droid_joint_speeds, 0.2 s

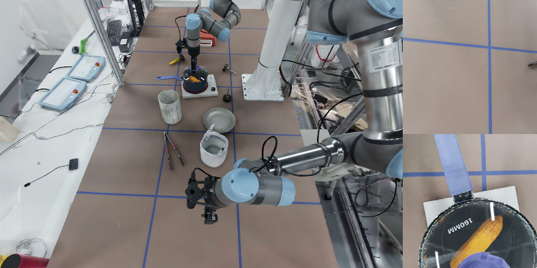R joints 32 -33 86 -104 111 66, 459 15 166, 0 0 -100, -1 -100 0, 87. L joints -106 -70 -98 -111 -145 1, 370 893 259, 28 -13 -95, 2 -99 14, 87. Camera 369 1119 1017, 3 -57 -82, -100 -4 0

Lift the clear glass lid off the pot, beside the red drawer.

[0.00, 0.00, 0.00, 0.00, 0.00, 0.01, 0.46, 0.00, 0.00, 0.00, 0.00, 0.00, 0.00, 0.01]
